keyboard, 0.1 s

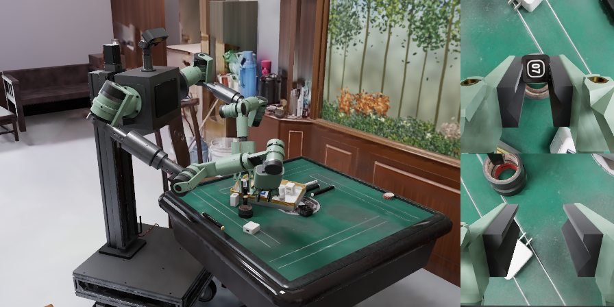R 127 737 1524, -6 83 56, 100 3 6, 32. L 61 751 1633, 4 91 -42, -100 0 -9, 16. Camera 866, 0 34 94, 100 0 0

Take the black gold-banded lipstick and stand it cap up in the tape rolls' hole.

L> a1 f8 x7
